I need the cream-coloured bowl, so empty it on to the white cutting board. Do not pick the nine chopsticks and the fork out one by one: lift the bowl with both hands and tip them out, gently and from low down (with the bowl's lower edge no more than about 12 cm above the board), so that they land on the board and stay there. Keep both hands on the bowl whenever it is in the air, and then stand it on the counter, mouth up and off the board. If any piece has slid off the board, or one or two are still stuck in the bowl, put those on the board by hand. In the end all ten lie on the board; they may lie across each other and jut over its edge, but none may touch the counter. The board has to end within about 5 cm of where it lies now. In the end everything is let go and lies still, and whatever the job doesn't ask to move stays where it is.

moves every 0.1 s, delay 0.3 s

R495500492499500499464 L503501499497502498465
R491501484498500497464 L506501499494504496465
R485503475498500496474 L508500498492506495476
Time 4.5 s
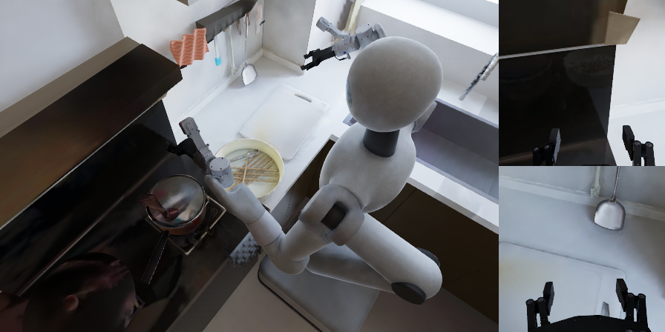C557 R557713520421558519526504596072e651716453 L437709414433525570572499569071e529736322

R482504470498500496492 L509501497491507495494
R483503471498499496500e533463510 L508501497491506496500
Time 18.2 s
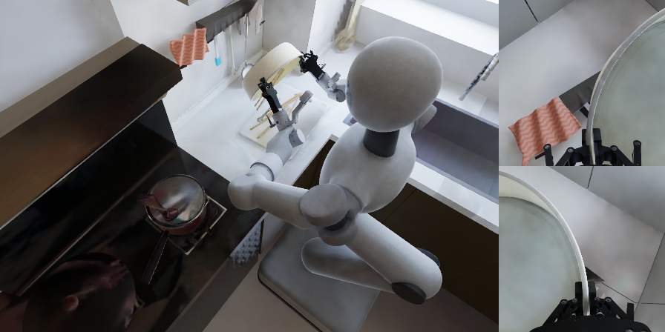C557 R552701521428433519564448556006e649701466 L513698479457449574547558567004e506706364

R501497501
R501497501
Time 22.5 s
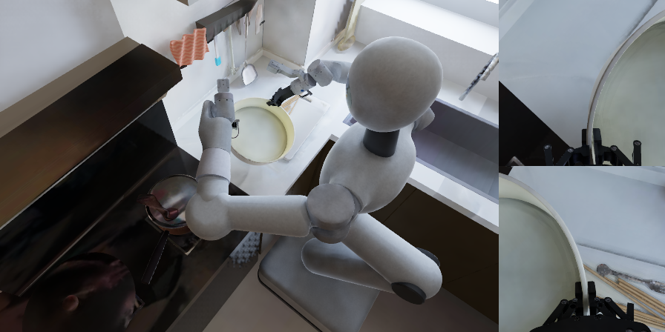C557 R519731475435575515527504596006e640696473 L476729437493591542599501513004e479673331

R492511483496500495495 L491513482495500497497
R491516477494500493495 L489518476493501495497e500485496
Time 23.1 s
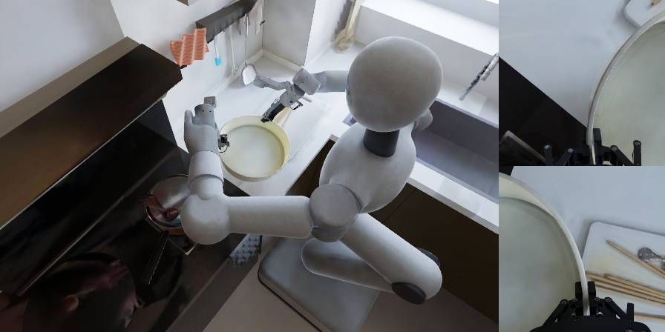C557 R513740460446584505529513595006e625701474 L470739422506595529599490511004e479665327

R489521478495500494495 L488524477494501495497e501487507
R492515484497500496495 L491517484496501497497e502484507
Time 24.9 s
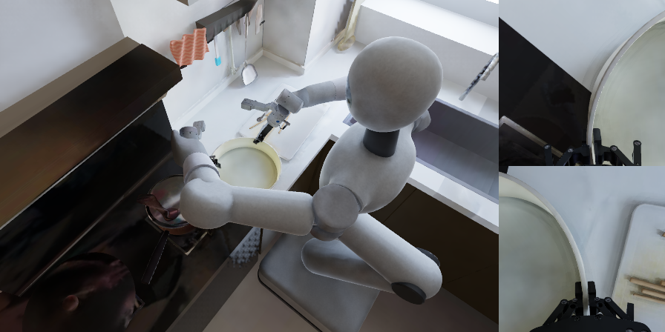C557 R506758447454589497531519593006e613702474 L463758410514597520598483512004e480659331

R502504499 L502503498
R502503500 L501503498
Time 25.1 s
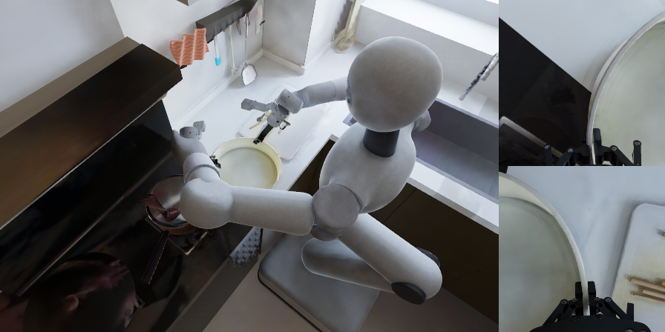C557 R506758447454589497531519593006e613702473 L463758410514597520598483512004e480659332

R501502500 L501502499
hold
R500502500 L500501499
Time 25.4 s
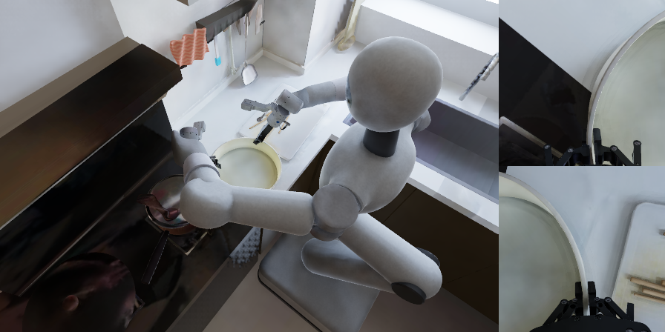C557 R507759446454589497531519593006e613702473 L463758410515597520598483512004e480659332

R500503501 L500502499
R500504501 L500503500
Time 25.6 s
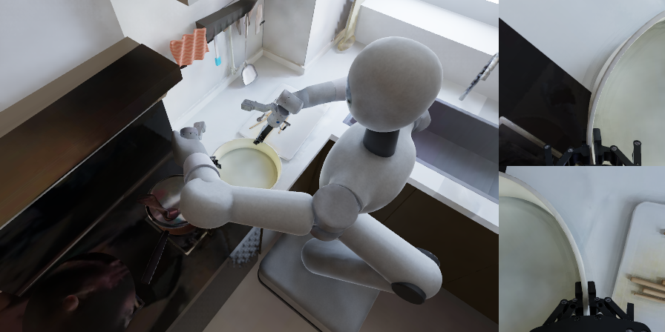C557 R507759446454589497531519593006e613702473 L463759410515597520598483511004e480659332

R500500500 L500500500
L500500500
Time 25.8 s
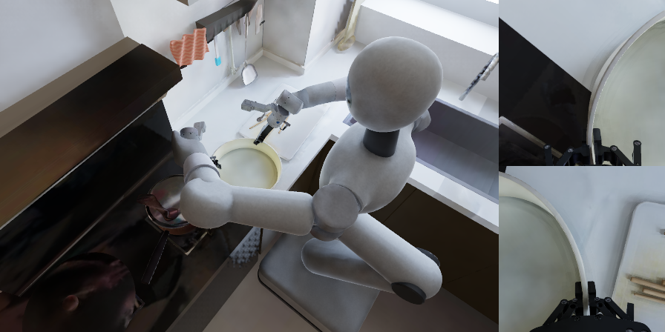C557 R507759446454589497531519593006e613702473 L463759410515597520598483511004e480659332

R500499500
hold
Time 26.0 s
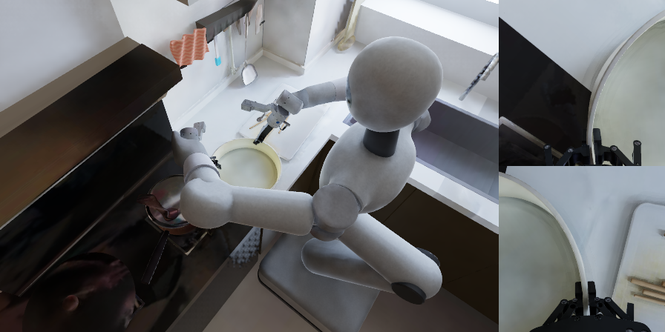C557 R506759446454589498531519593006e613702473 L463759410514597520598483512004e480659332

hold
R500500499500500500525 L500501500500500500527
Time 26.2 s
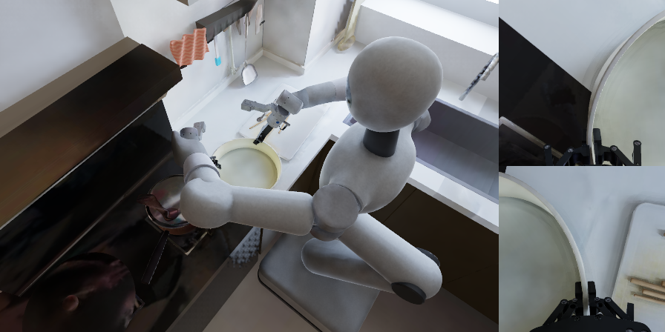C557 R506759446454589498531519593006e613702473 L463759410515597520598483512004e480659332

R500500499500500500525 L500501500500500500527
R499500499500500501520 L500500500500500500521
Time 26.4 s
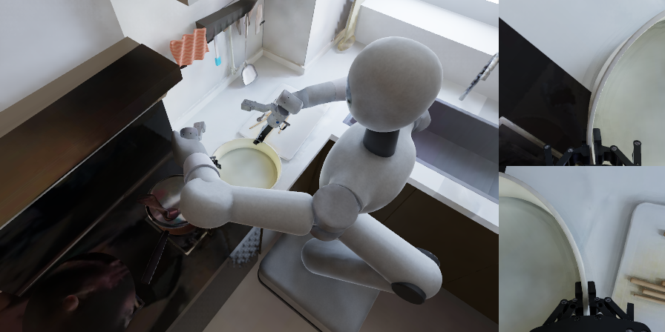C557 R506759446454589498531518593006e613702473 L463759410515597520598483512004e480659332

R499500499500500501506 L500499501500500500505
hold
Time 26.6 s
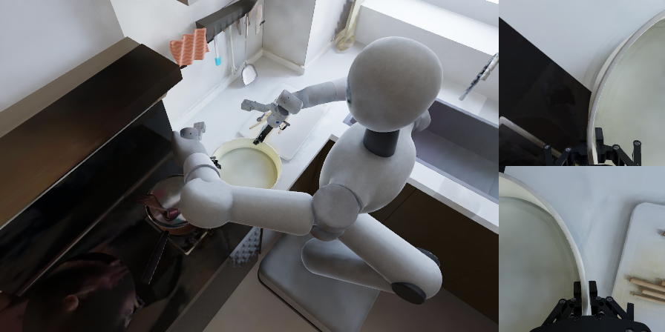C557 R507759447454589498531518593017e613702473 L463759410515597520598483512017e480659332

hold
hold
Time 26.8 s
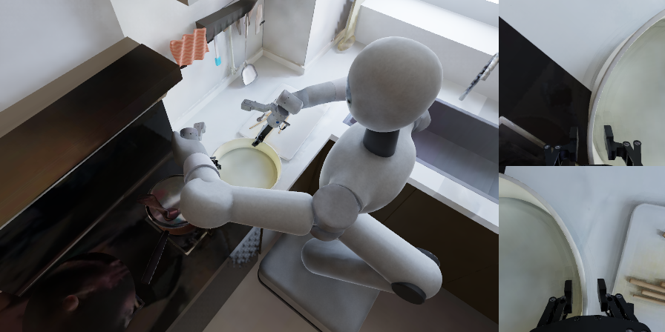C557 R506759447454589498531518593029e613702473 L463759409515597520598483512029e480659332

R500491500 L500491500
R500482500 L500482500
R498469501 L500471501
R498462502 L501464502
